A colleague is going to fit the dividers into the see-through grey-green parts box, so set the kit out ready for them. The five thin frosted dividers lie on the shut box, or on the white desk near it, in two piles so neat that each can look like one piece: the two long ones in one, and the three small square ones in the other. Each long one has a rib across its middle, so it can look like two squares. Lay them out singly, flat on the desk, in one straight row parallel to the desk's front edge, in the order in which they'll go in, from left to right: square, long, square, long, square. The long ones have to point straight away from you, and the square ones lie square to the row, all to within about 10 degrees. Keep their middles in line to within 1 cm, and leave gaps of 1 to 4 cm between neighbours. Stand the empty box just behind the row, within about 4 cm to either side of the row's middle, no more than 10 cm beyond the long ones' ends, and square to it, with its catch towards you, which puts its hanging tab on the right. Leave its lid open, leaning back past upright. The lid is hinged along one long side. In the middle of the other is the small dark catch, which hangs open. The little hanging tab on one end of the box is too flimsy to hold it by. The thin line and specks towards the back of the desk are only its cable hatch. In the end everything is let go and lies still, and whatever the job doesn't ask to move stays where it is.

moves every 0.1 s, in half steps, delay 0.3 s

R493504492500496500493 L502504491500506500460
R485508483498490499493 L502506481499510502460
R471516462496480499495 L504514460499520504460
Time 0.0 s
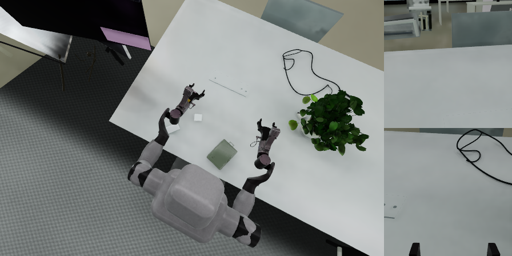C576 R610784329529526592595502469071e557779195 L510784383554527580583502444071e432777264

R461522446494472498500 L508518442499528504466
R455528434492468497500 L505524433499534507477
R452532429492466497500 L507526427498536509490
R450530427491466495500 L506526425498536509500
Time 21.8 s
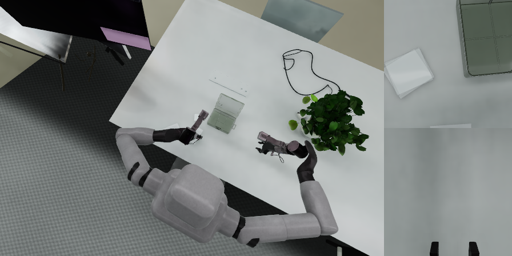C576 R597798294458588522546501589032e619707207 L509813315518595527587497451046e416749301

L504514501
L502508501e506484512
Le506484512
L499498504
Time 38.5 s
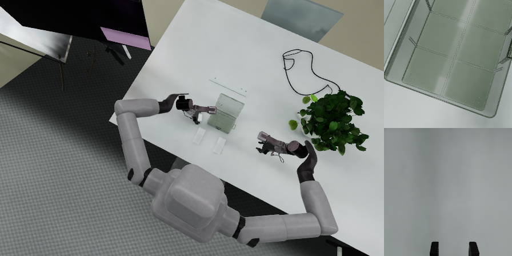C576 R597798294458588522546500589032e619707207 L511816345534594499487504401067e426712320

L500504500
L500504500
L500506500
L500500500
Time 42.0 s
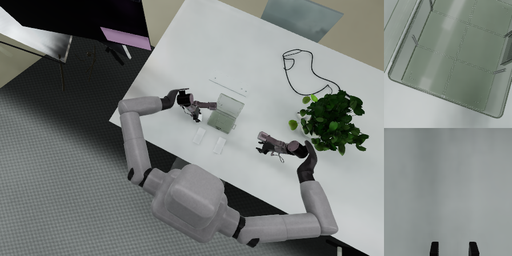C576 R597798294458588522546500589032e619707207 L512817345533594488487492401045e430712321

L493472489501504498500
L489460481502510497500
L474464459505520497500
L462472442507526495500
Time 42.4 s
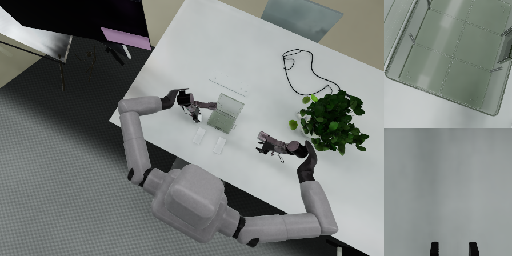C576 R597798294458588522546500589032e619707207 L511815344532594488486492401045e428711321

L452488426505532497500
L448498421507534498500
L458510431505528497500e449508475
L467518445504522495500e458516479
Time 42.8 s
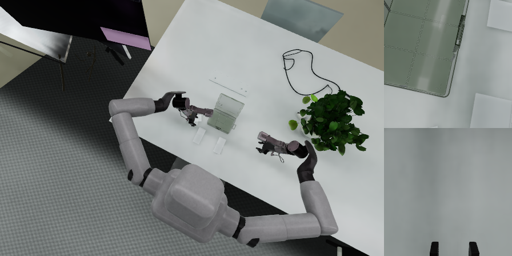C576 R597798294458588522546500589032e619707207 L503811333531594486469496405045e419707318

L482522468501510496500
L494522485
L500518497
L502512501
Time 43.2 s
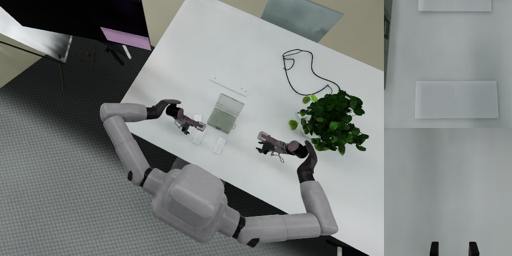C576 R597798294458588522546500589032e619707207 L495814322530594484454500411045e412708314

L504504501
L505500504
L505498504
L505498504
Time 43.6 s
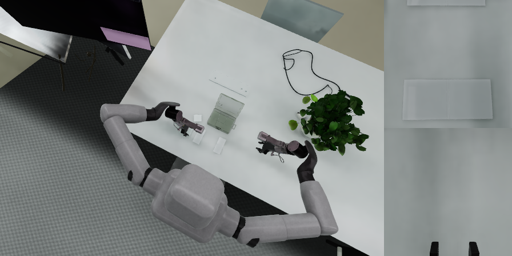C576 R597798294458588522546500589032e619707207 L495817321530594484455499411045e412709314

L504498501
L503498502
L503498502
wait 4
L500500500500502500523
L500500500500502500523
L500500500500500500516
hold
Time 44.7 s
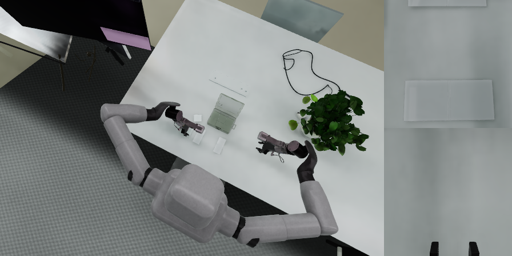C576 R597798294458588522546500589032e619707207 L495817322531594484454500411051e412709314

hold
hold
hold
L500490500
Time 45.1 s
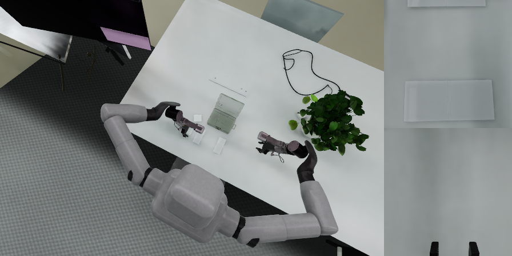C576 R597798294458588522546500589032e619707207 L495817322531594484454500411067e412709314

L500482500
L496472515500494500500
L494466531500488500500
L490472561500476500500
L486482586500468500500
L480492599502464501500
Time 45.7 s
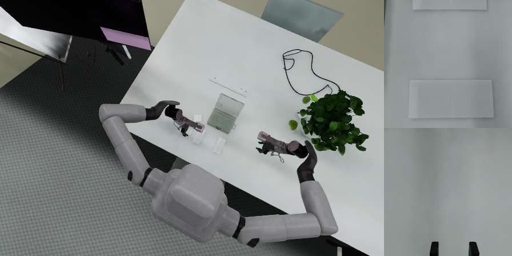C576 R597798294458588522546500589032e619707207 L495812324531594485457500410067e411708314

L479494598502464501500
L484498572502474501500
L488500547502482501500
L497500520500492500500e498510499
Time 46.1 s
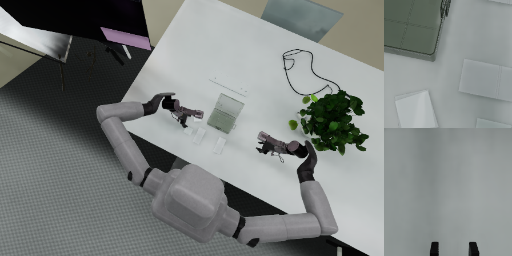C576 R597798294458588522546500589032e619707207 L492810341534594492480499402067e410707313

L498500509
hold
L496502499
L496502499
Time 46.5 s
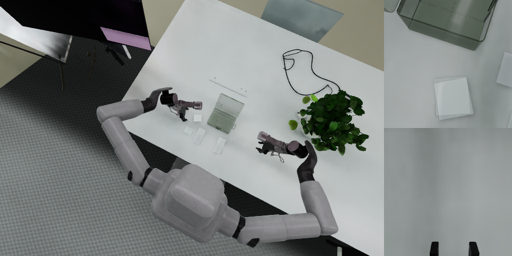C576 R597798294458588522546500589032e619707207 L491809347535594495487500401067e410708313

hold
hold
hold
hold
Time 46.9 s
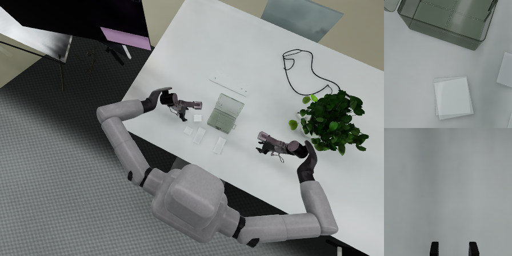C576 R597798294458588522546500589032e619707207 L491809347534594495487500401067e410709313

hold
L512502497500498500500
L527504496497496500500
L556510488496490499500
L576514488497486500500
L579518484494488501500
L574520484494490501500
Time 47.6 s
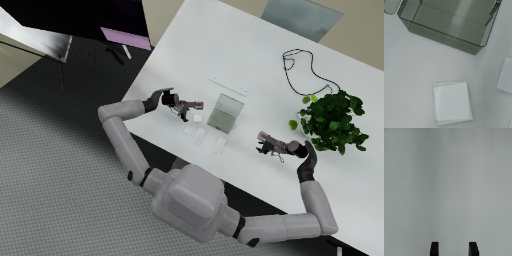C576 R597798294458588522546500589032e619707207 L495810347534594496492498400067e413710315

L547524492497492500500
L528524494
L508520499
L506512499e503516500
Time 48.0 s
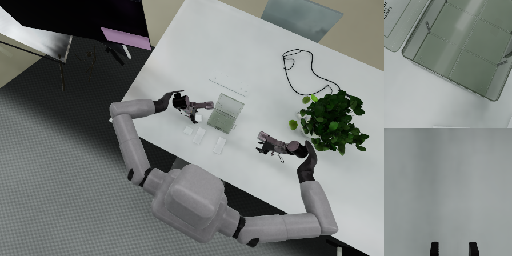C576 R597798294458588522546500589032e619707207 L509814344535594496500495400067e421714318

L504506501
hold
hold
hold
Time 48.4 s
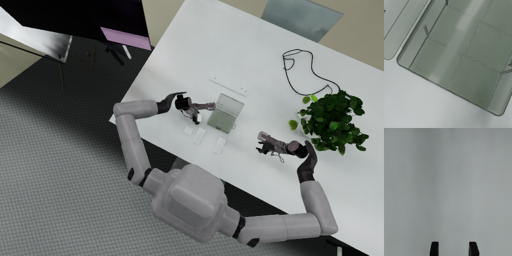C576 R597798294458588522546500589032e619707207 L510817344534594496500495400067e423716319

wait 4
L500500500500500500474
L500502500500500500474
L500502500500500500482
hold
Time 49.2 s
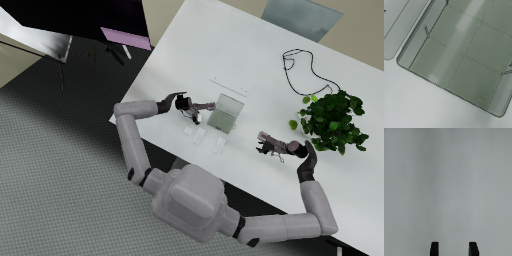C576 R597798294458588522546500589032e619707207 L510817344534594496501495400059e423717319

hold
hold
hold
L498498499
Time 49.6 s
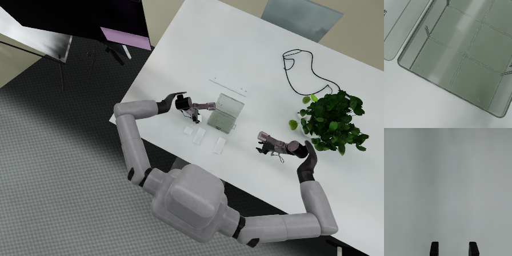C576 R597798294458588522546500589032e619707207 L510817344534594496501495400042e423717319

L500496500
L500496500
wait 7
L500498500500500500526
L500500500500500500526
L500500500500500500518
hold
hold
hold
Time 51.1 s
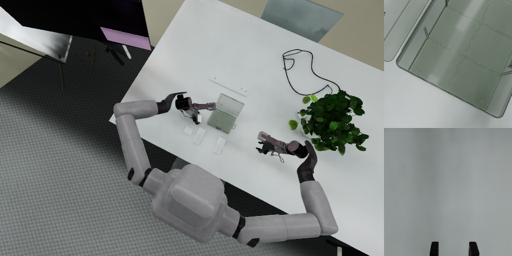C576 R597798294458588522546500589032e619707207 L510816344534594496501495400067e423717319

hold
L500500500508500499500
L500500500518500499500
L499500494512500502500
L501500493
hold
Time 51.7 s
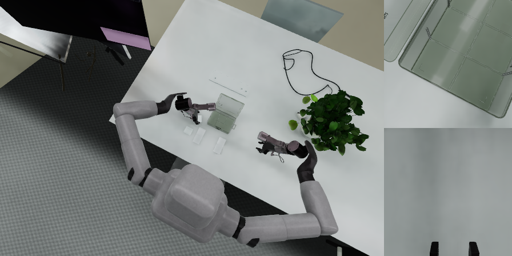C576 R597798294458588522546500589032e619707207 L510816345535594502501502400067e423717319

hold
hold
L500502500
L500504500
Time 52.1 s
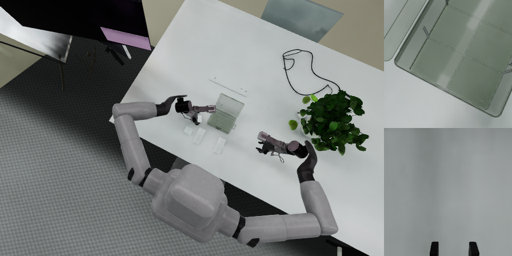C576 R597798294458588522546500589032e619707207 L510817344534594503501503400067e422717318

L500506500
L500506500
L502506501
L502506501
L502508501
L500508500
L500500500
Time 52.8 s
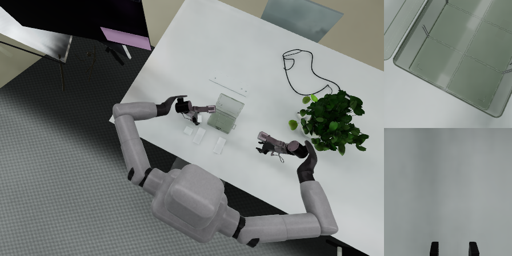C576 R597798294458588522546500589032e619707207 L510817344534594503501503400067e422717318

L500500500
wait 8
L497502500496500499500
L497502500493500499500
L499502502490500500500
L500502500490500500500
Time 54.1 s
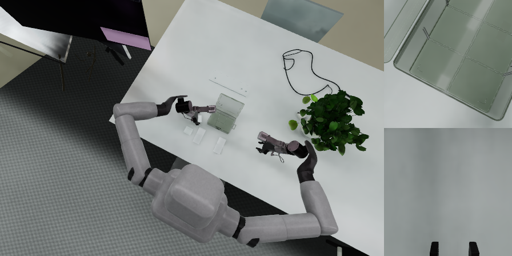C576 R597798294458588522546500589032e619707207 L510818344534594502501502400067e423718318

hold
L497504498
L498504496
L498504496
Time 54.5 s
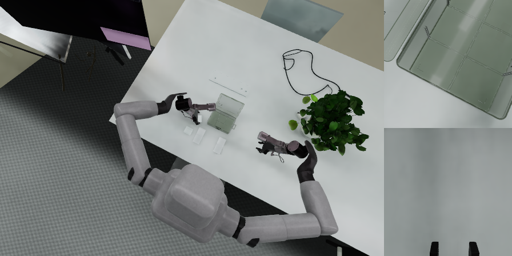C576 R597798294458588522546500589032e619707207 L510817344535594497501497400067e423717319

L498504496
L498504496
L498504496
L498504496
L498502496497500500473
L498500496497500500473
L498502493497500500481
L497502490
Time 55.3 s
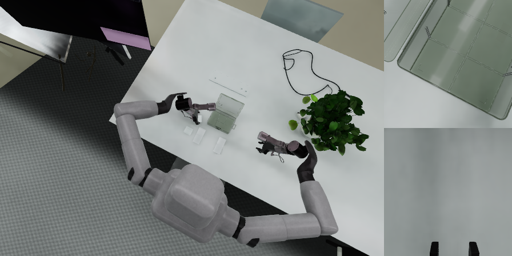C576 R597798294458588522546500589032e619707207 L510817345535594498501497400060e424717319

L497502490
L499502492
L498502493497500500506
L498502493
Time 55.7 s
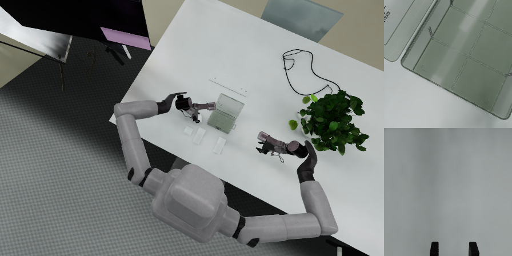C576 R597798294458588522546500589032e619707207 L510817345535594498501497400045e424717319

L497502495
L498502496
L498494496
L498488496
L496474482500502500500
L497462472501504498500
L499464443500510497500
L501470419501514498500
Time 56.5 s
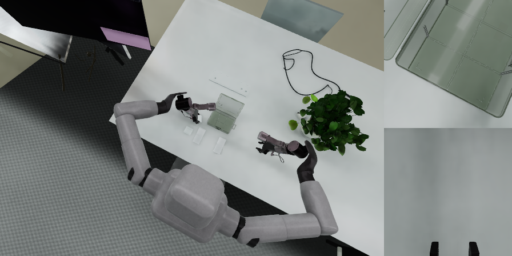C576 R597798294458588522546500589032e619707207 L509816343533594496501496400045e422716318

L514482402502522497500
L531490397502528497500
L542496396501534498500
L550498392501538498500
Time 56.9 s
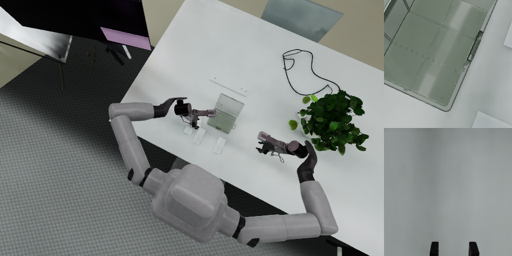C576 R597798294458588522546500589032e619707207 L510810328534594494491497400045e419715318

L556500410501536498500e552522515
L561504426501534498500e562524516
L560512460500524497500
L554520489501518498500
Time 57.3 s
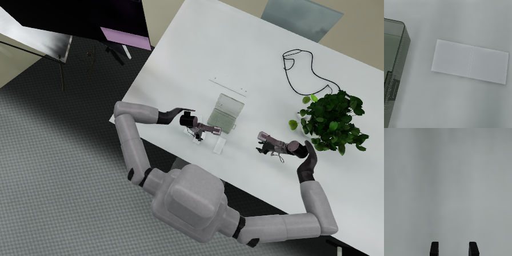C576 R597798294458588522546500589032e619707207 L518811309532594488467499406045e426716320

L533524506501510498500
L519526505
L505520504
L503514500
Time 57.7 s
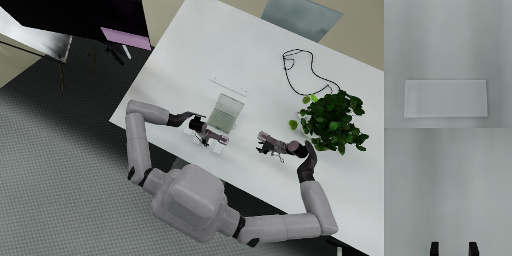C576 R597798294458588522546500589032e619707207 L529814304531594484454500411045e435719322

L503504500
L504500501
L504498501
L504498501
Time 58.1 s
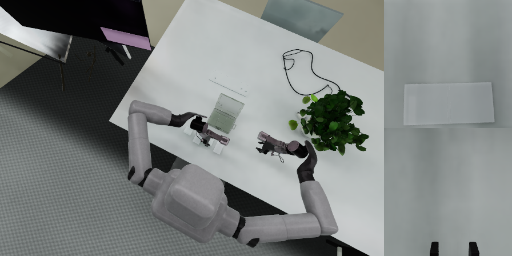C576 R597798294458588522546500589032e619707207 L529817304530594484454500411045e438720322

L504498501
L504498501
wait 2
L501498498500500500523
L501500498500500500523
L500500500500500500516
hold
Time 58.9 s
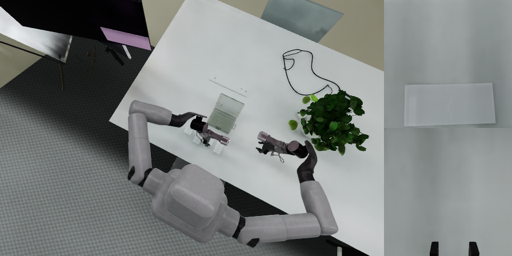C576 R597798294458588522546500589032e619707207 L529817305531594484454500411051e438721322

hold
hold
hold
L500492500
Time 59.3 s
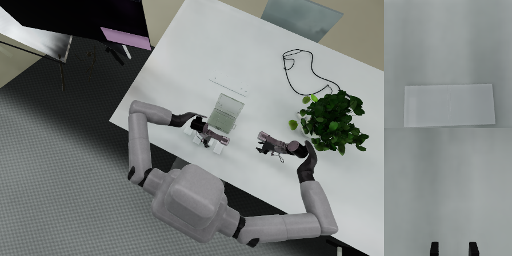C576 R597798294458588522546500589032e619707207 L529817304531594484454500411067e438720322

L500484500
L488472508500496500500
L474466520500492500500
L449474541500482500500
L430484556500476500500
L414492570502470501500
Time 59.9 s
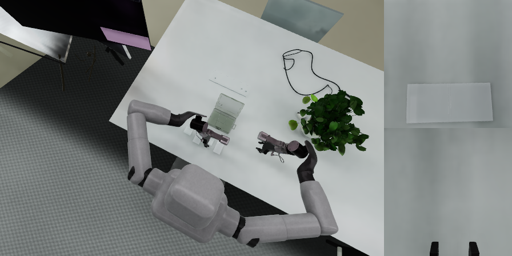C576 R597798294458588522546500589032e619707207 L527813306531594485456500410067e433718321

L410494572500468500500
L407496572500468500500
L407496572500468500500e418498455
L412496566500470500500e428502456
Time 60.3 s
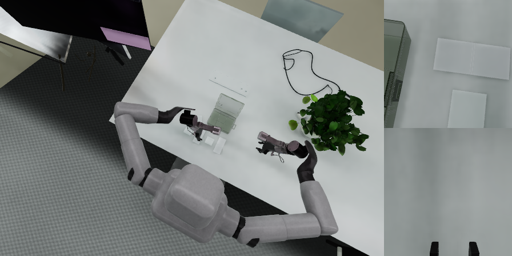C576 R597798294458588522546500589032e619707207 L512811319533594491474500403067e419716317

L416498561500472500500
L437500547500480500500
L458500533500486500500
L480498515500492500500
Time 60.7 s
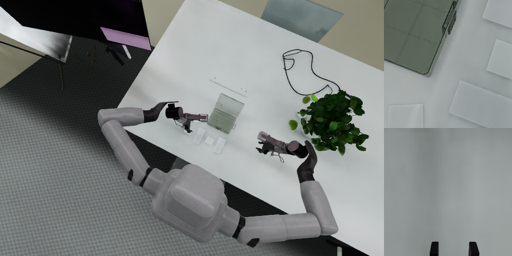C576 R597798294458588522546500589032e619707207 L494810332534594498494500400067e405715310

L493498505
hold
hold
hold
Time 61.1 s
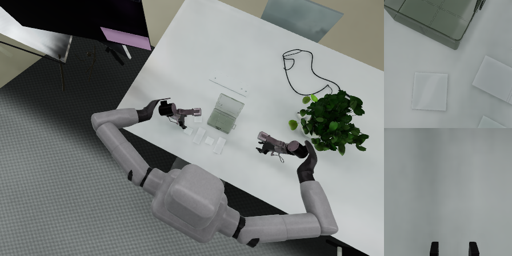C576 R597798294458588522546500589032e619707207 L489810336535594500501500400067e401714307

L513502503500502500500
L528504507500504500500
L562510518498508499500
L585514524497510500500
L593518525500510500500
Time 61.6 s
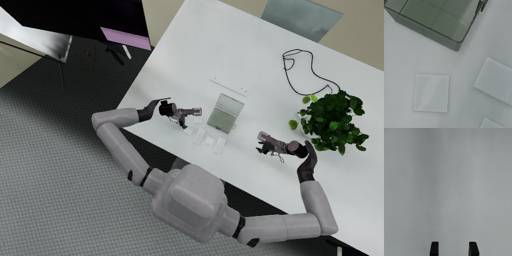C576 R597798294458588522546500589032e619707207 L492810337535594500500500400067e405715309

L585520522500510500500
L553526514500506500500
L529526508
L508522503
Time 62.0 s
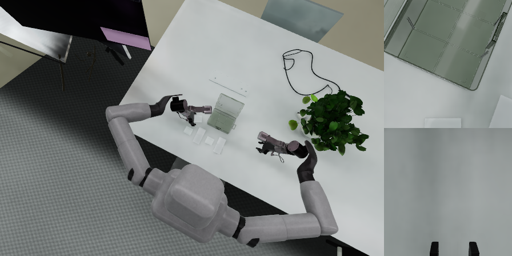C576 R597798294458588522546500589032e619707207 L508813341534594497493499400067e417718316

L503516500
L500510500
L500504500
L503502500
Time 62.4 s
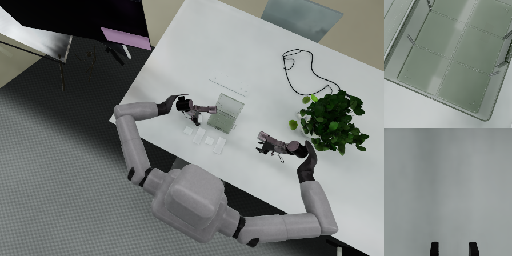C576 R597798294458588522546500589032e619707207 L511817342535594497493499400067e423720318

hold
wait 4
L500500500500502500474
L500500500500502500474
L498500496499500502482
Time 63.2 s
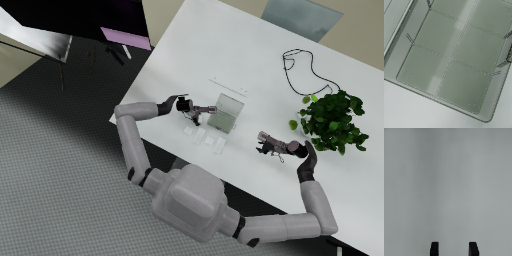C576 R597798294458588522546500589032e619707207 L512818342535594497492499400067e423720318

L498502496
hold
hold
L497502498500502500506
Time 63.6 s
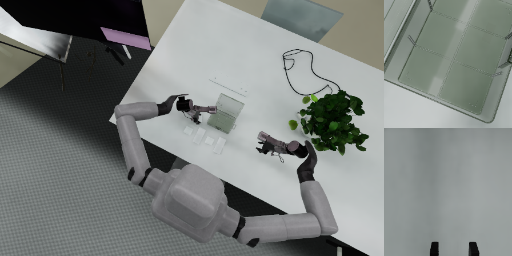C576 R597798294458588522546500589032e619707207 L512817343535594497492500400045e423720318

L497502498
L497502498
hold
L497492498
L497484498
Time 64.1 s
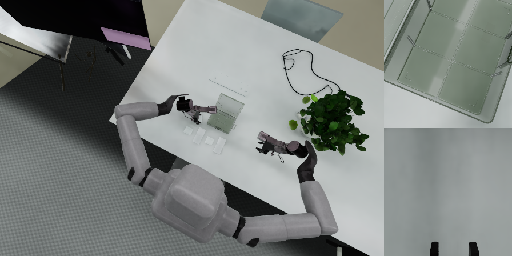C576 R597798294458588522546500589032e619707207 L512817343535594497492500400045e423720318

L499458502
L500434503
L510414497
L515408491501502498500
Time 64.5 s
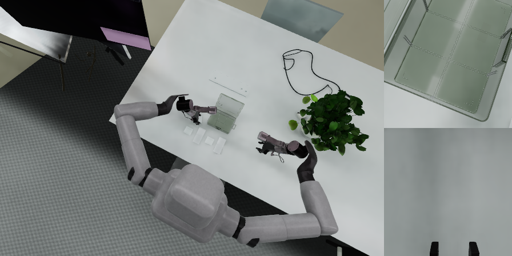C576 R597798294458588522546500589032e619707207 L511815342534594496491499400045e422718318

L538430469501508498500
L555454449501512498500
L572478425500516497500
L580488418501518498500
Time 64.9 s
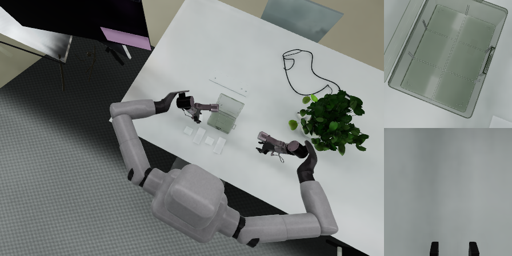C576 R597798294458588522546500589032e619707207 L514800339534594496490499401045e422714319

L582498412500520500500
L584498411500520500500
L582496412501518498500
L581496411500518497500
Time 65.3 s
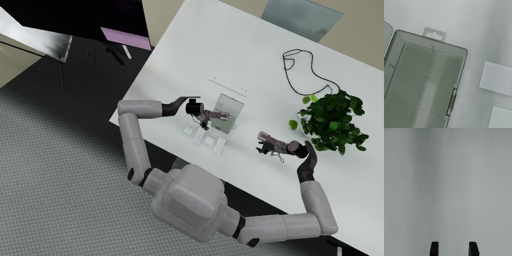C576 R597798294458588522546500589032e619707207 L529797324533594492479499402045e431715321

L581496411498520499500
L581498414500518500500
L580500418501518498500
L576502417500518500500e594494488
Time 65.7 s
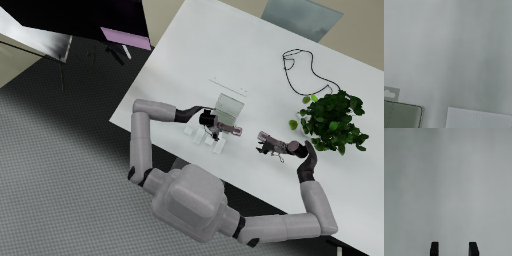C576 R597798294458588522546500589032e619707207 L545797306532594488466499406045e447718322

L560526438500514500500e578496485
L546548458501510498500
L522570482
L507578491
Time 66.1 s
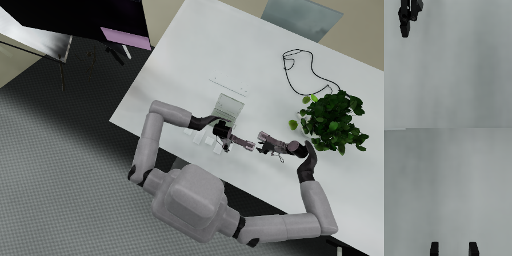C576 R597798294458588522546500589032e619707207 L559799290531594484455499411045e463721320

L500564500
L500546500e512508494
L502524501e510498497
L501514506
